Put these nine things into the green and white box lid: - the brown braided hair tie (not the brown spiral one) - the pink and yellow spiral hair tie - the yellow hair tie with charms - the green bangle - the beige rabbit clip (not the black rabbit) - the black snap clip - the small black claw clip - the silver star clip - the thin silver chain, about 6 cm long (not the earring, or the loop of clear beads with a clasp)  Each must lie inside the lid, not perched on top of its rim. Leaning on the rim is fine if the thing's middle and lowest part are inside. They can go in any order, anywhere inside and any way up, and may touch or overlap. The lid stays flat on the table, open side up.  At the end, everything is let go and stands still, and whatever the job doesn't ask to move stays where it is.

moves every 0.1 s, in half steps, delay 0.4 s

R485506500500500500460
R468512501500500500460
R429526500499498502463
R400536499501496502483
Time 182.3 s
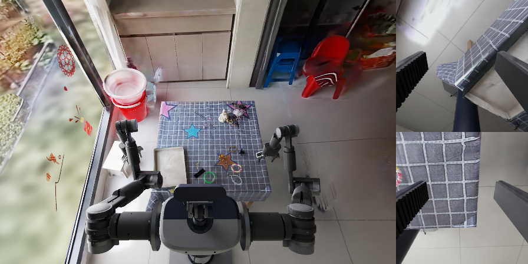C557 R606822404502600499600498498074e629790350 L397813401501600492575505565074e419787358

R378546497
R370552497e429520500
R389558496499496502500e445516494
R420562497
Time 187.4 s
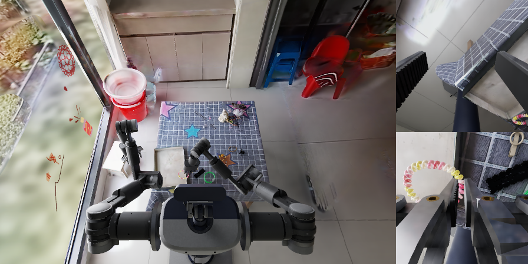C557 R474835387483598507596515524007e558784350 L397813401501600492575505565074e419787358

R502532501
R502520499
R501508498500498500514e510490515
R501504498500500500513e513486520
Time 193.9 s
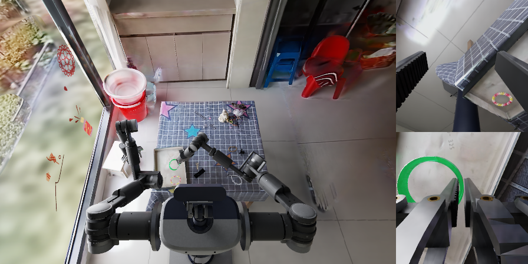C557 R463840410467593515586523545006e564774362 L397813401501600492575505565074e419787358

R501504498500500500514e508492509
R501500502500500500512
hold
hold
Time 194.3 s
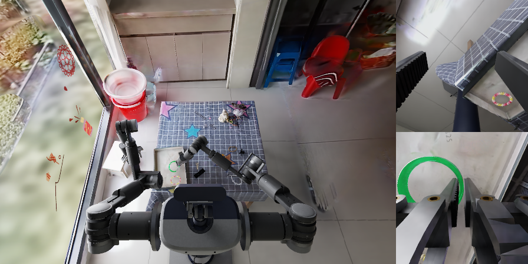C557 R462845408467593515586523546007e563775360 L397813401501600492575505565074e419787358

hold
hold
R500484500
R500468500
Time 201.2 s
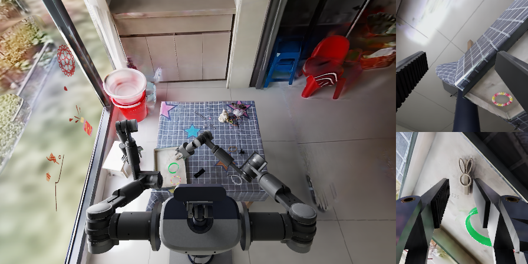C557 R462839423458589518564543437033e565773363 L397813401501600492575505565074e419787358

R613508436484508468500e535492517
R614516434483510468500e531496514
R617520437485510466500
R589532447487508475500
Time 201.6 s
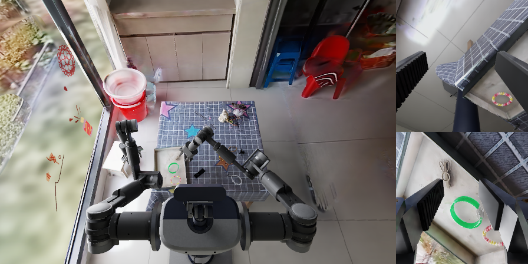C557 R477834414474596512566527430043e569771366 L397813401501600492575505565074e419787358

R563542463491504483500
R533538481495502490500
R510532495
R501518498
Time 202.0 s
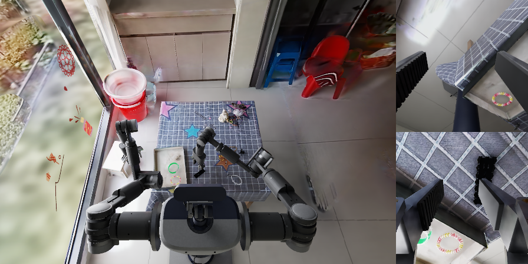C557 R499838401495600502565505424043e574771367 L397813401501600492575505565074e419787358

R499506498
hold
hold
hold
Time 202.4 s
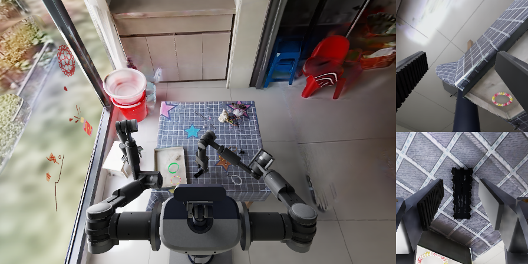C557 R503844398500600499564499423043e575773366 L397813401501600492575505565074e419787358

R500510500500502500500
R500520500500504500500
R501522498
R501518498
R500512500
R500508500
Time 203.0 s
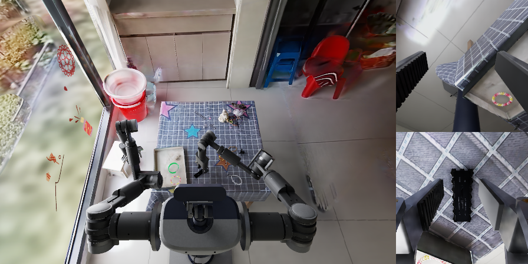C557 R503846399500600499563500423043e576774366 L397813401501600492575505565074e419787358

R500504500500500500460
R499500498500500500460
R501500498500500500468
R500500500500500500475
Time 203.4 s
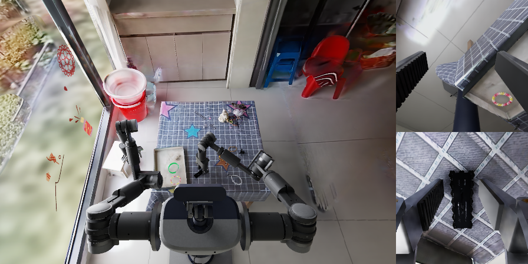C557 R503849399500600499563499422043e576775365 L397813401501600492575505565074e419787358

R500496500500500500475
R500490500500500500475
R500476500
R500464500e506480514
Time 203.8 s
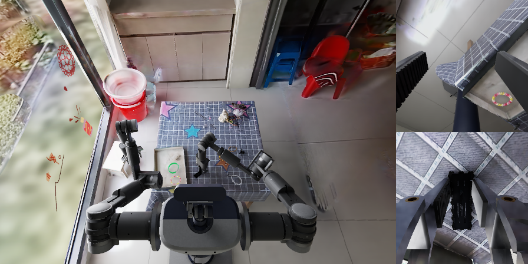C557 R503849398500600499563499422026e576775365 L397813401501600492575505565074e419787358

R499474502e507482512
R501492504
R501498502
hold
hold
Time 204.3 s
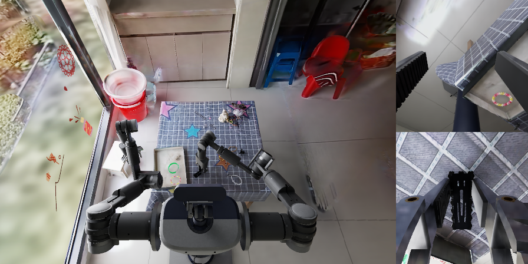C557 R503844398500600499563499422026e576773366 L397813401501600492575505565074e419787358

R498486499
R498472499
R461464497508490509490
R427460493512482514490
R396472486517476520490
R372482483520470525490
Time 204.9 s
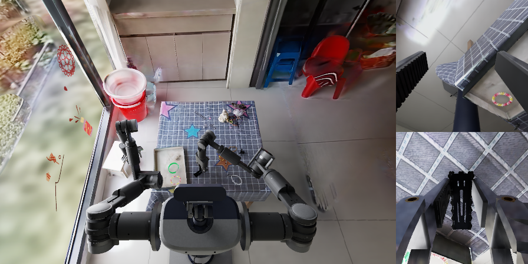C557 R503842398501600499563499422026e575772367 L397813401501600492575505565074e419787358

R365490476520468525490
R366492475520468525490
R366496475520468525490
R366498475520468525490
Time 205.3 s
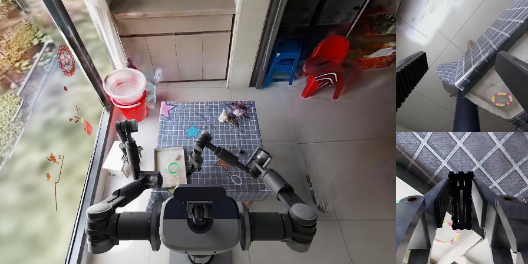C557 R483835397485598510574518435026e571771366 L397813401501600492575505565074e419787358

R388516475517474520490
R402530477514478517490
R446540484505488510490
R482540490501496504490
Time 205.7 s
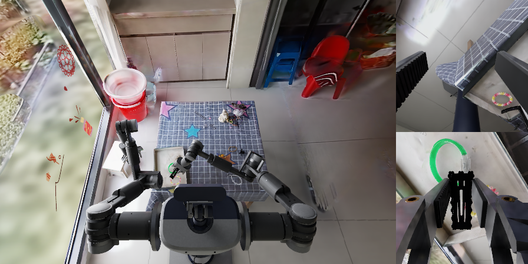C557 R454834393463591519581541458026e564774361 L397813401501600492575505565074e419787358

R499530498
R501520498
R500510500500500500514
R500504500501500498514
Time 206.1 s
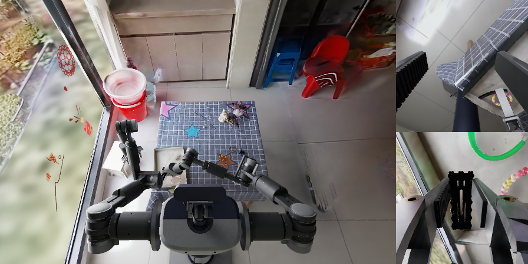C557 R441840390453586521580551469026e560777357 L397813401501600492575505565074e419787358

R500500500500500500513
R500500500500500500505
hold
hold
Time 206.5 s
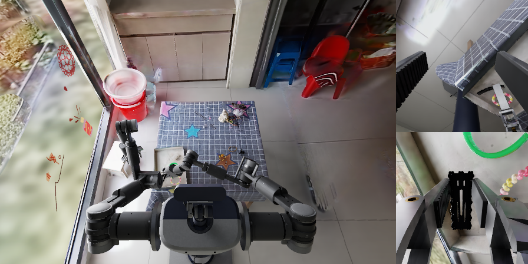C557 R441843390454586521581550469033e560779356 L397813401501600492575505565074e419787358

R500484500
R500468500
R526460512499506498485
R552458522495510496485
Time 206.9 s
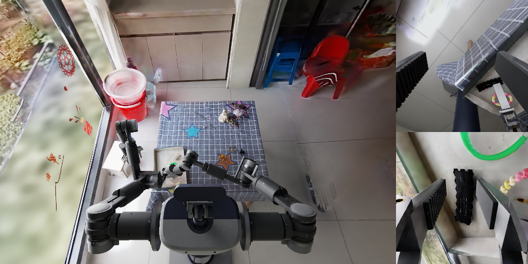C557 R441844390454586521581550469037e560778356 L397813401501600492575505565074e419787358

R588472541492518493490
R618486554490526491500
R631496558488528490500
R633502558488526490500
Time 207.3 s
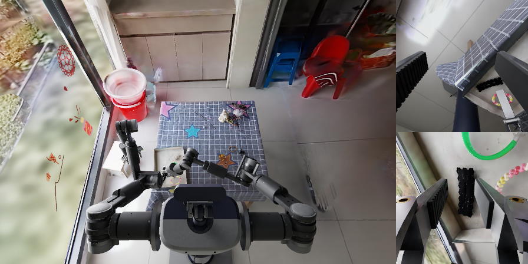C557 R446837391457588520581548466020e563777359 L397813401501600492575505565074e419787358

R633502558489528488500
R633502556489528488500
R630502555488526490500
R635502559488528490500
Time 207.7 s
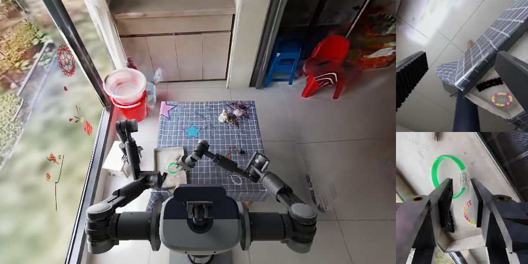C557 R471835401466592519575539447021e576776364 L397813401501600492575505565074e419787358

R635502559488528490500e555500506
R633502556487528488500e549498504
R631502551486530490500
R633502552488530490500
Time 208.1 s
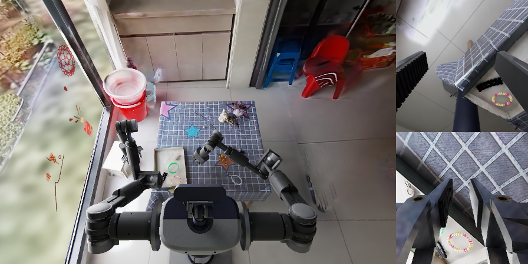C557 R499836412478596516566527430021e589775367 L397813401501600492575505565074e419787358

R634500555488528490500
R634500555486528490500
R632504554487528488500
R630506553489528488500e522480509
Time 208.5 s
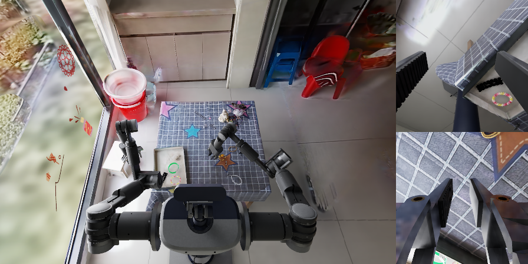C557 R526836423488599511551515416021e599773369 L397813401501600492575505565074e419787358

R601520540492522493500e513492504
R571534527493516496500
R538534513495508496500
R512530503
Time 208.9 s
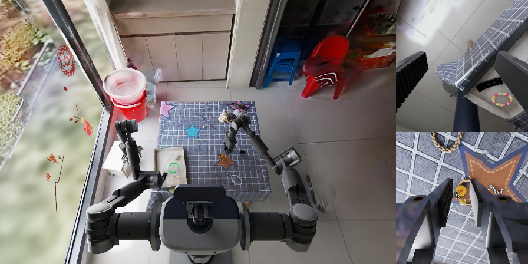C557 R553837433498600503534503406021e607769371 L397813401501600492575505565074e419787358

R500518500
R499506498
hold
hold
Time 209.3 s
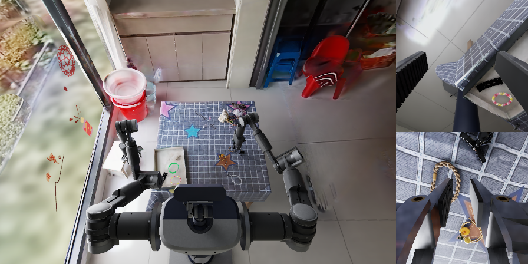C557 R562843438500600500527500404021e608768372 L397813401501600492575505565074e419787358

R494510500500504500500
R489522503500508500500
R489524501
R494522498
R499516498
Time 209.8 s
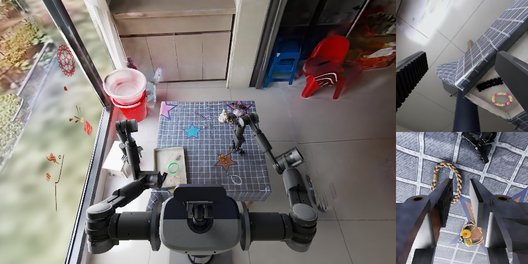C557 R562844438500600500526500404021e608768372 L397813401501600492575505565074e419787358

R501510498
R500504500500500500479
R500502500500500500479
R499498502500500500487
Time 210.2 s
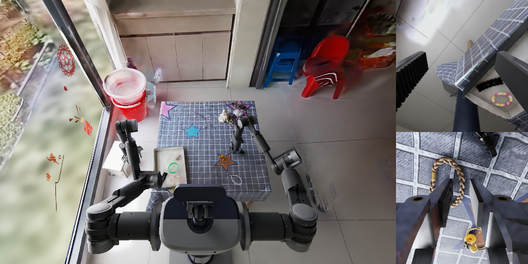C557 R561848438500600500524500403021e606770371 L397813401501600492575505565074e419787358

R501502498
R501494498
R500488500
R500474500
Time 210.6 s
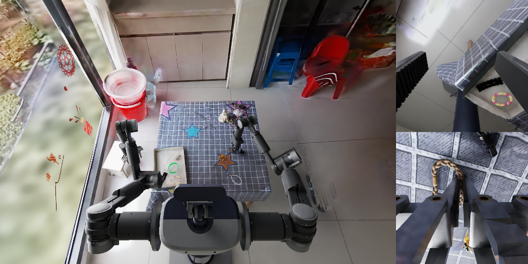C557 R561849438500600499524499403003e606770371 L397813401501600492575505565074e419787358

R500464500
R499476502
R501492502
hold
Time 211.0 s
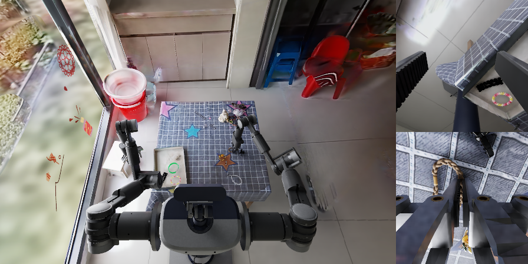C557 R561847437500600499524499403003e606769371 L397813401501600492575505565074e419787358

hold
hold
hold
R489490495
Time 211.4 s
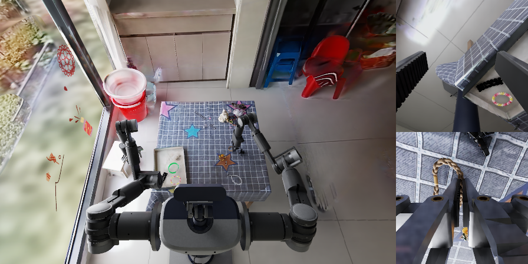C557 R561844437500600499524499403003e606768372 L397813401501600492575505565074e419787358

R480482490502498501497
R450480473503494503497
R424480454503494503497
R401484439503492505497
R388488433503490505497
R385490432503488505497
R381488431503488505497
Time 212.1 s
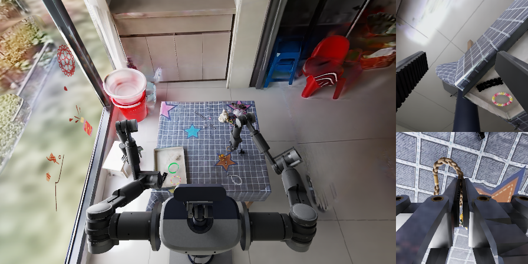C557 R552839432499600501526501403003e604770371 L397813401501600492575505565074e419787358

R383488430503488505497e427526480
R381488429502488507497e423524477
R378488426502490507497
R381488429503490505497
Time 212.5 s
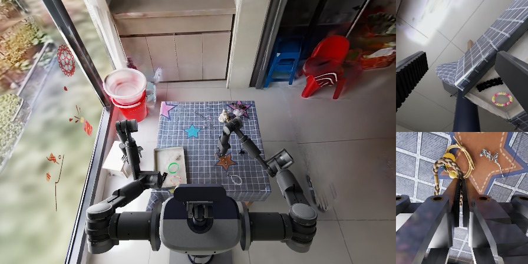C557 R529836419495600503532504405003e594774369 L397813401501600492575505565074e419787358

R382488427503488505497
R384488428503490505497
R381488429502490507497
R382488427502488507497
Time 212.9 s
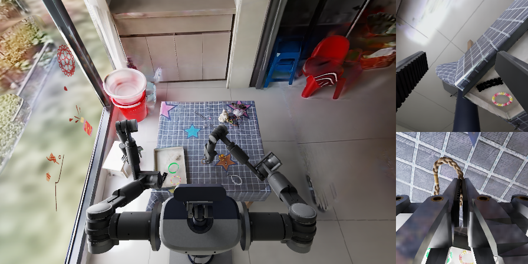C557 R506834405492600504538507408003e580777365 L397813401501600492575505565074e419787358

R391498432503490505497
R396506436503490505497
R432528455501494502497
R466544475e489498495
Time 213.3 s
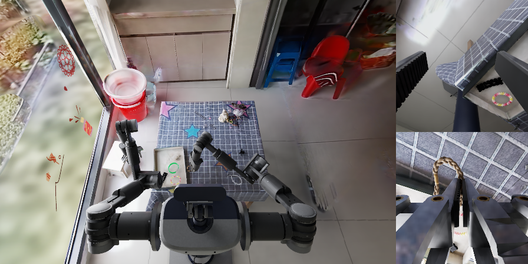C557 R482832391487599506544511411003e565777360 L397813401501600492575505565074e419787358

R490546491
R501540498
R501528498
R501518498
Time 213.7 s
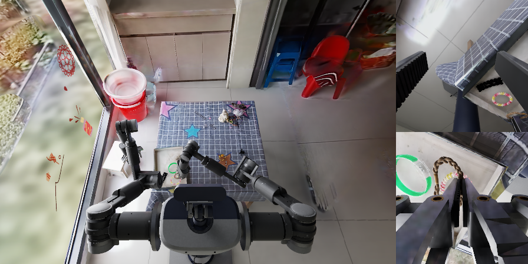C557 R467837381484599506547513413003e555776355 L397813401501600492575505565074e419787358

R502508499500498500514e509494511
R502504499500498500513e509490513
R503502505501500498512
hold
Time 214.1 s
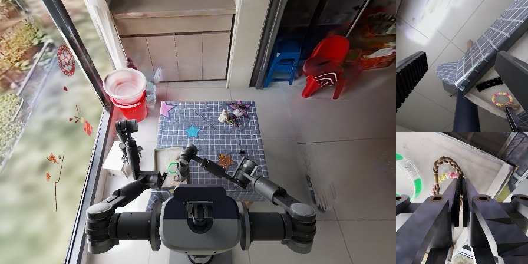C557 R467842381485599506547513413003e556777355 L397813401501600492575505565074e419787358

hold
hold
hold
R500484500
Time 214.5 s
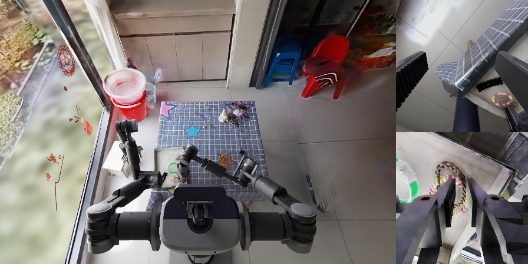C557 R467844381485599506547512413014e557776356 L397813401501600492575505565074e419787358

R500466500
R516456511
R530452519500502500500
R569468541499506498500
R599482559497508495500e572492540
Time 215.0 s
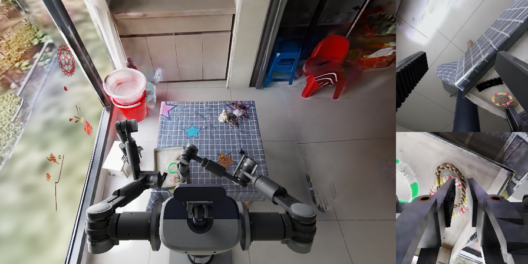C557 R468841381486599506547512413014e558775357 L397813401501600492575505565074e419787358

R621498570496510493500e586494540
R626502573498510491500
R627506571498512491500
R625506571496512493500
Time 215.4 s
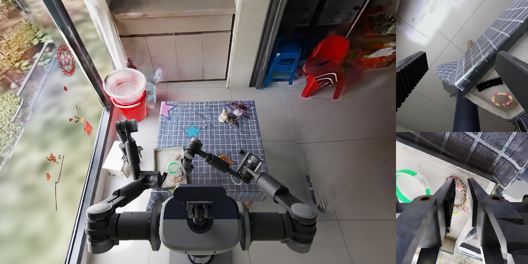C557 R480834387487599504545510411014e565773362 L397813401501600492575505565074e419787358

R625506571496510493500
R627504571496510493500
R626508569496510493500
R626512569496512493500e563498504
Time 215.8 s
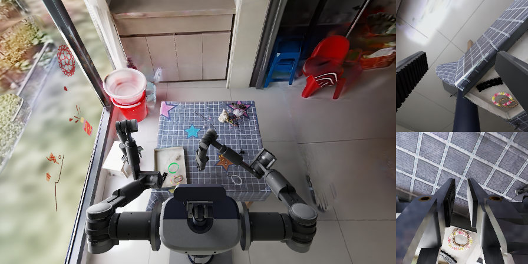C557 R505834401493600503539505408014e582772368 L397813401501600492575505565074e419787358

R599526553497510495500e545506497
R569538535499508498500
R537538515
R513532504
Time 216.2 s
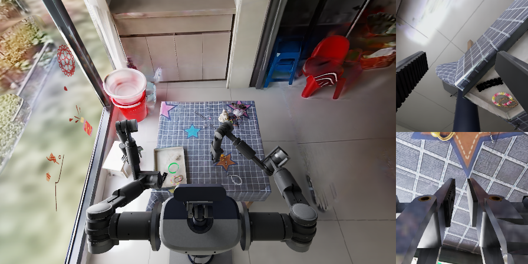C557 R530835415498600500534501406014e595771370 L397813401501600492575505565074e419787358

R501518498
R501506498
hold
hold
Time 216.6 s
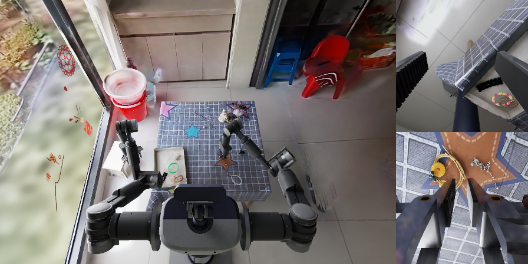C557 R539842420499600500531500405014e601772370 L397813401501600492575505565074e419787358

R504512501498496499506
R508524502498492499506
R506526500
R502522499
R502516499
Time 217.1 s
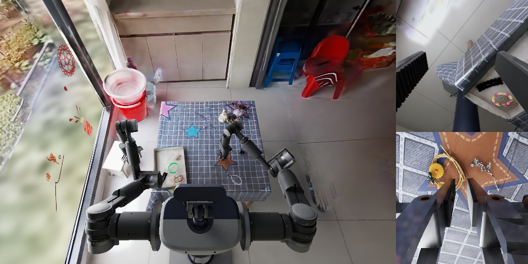C557 R539844420499600499532500405016e601773369 L397813401501600492575505565074e419787358

R501510498
R500504500500500500480
R500502500500500500480
R501502498500500500490
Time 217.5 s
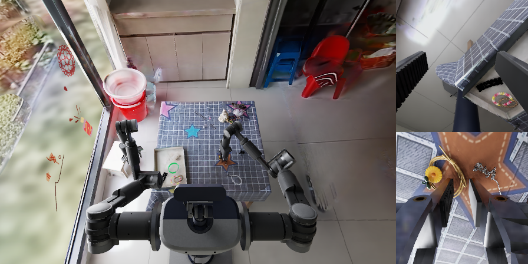C557 R540848420499600499534499406019e601774369 L397813401501600492575505565074e419787358

hold
R501498498
R502492499
R502478499
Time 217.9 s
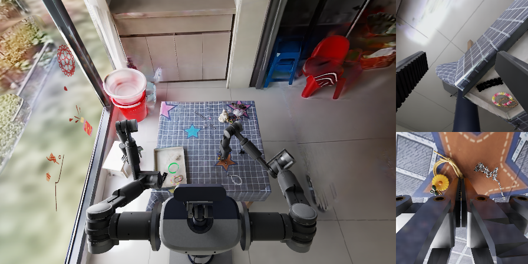C557 R539848420499600500534500406000e601774369 L397813401501600492575505565074e419787358

R500464500
R499476504
R499492504
hold
